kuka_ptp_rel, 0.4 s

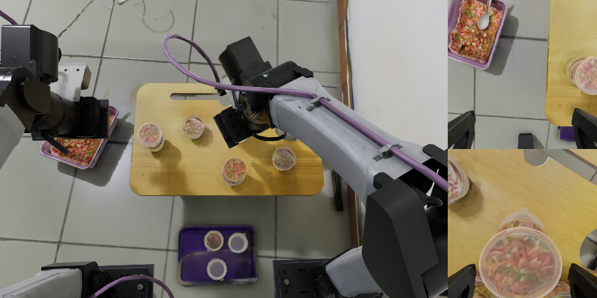R joints 27 98 67 -46 0 0, 313 -71 97, 20 10 -98, 45 -90 0, 70. L joints 1 82 64 -58 0 0, 295 234 159, 25 1 -97, 1 -100 -1, 75. Camera 58 -12 717, 31 -2 -95, -3 -100 1

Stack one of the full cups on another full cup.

R: PTP_REL {A1 -0.14, A2 0.35, A3 -0.44, A4 1.08, A5 0.06, A6 -0.16}
R: GRIP(60.5)
L: GRIP(75.1)
